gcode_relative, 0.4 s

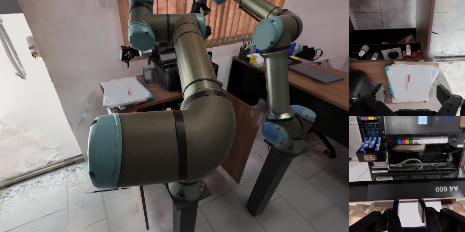R 734 -96 687, 43 2 -90, -6 100 0, 35. L 377 363 637, 49 0 -87, 0 100 0, 88. Camera -416 548 944, 73 -33 -59, -41 -91 0

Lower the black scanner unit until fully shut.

T1 G91 G1 X-14.8 Y-0.5 Z-16.3 A0.0 B0.0 C0.0 S34.8
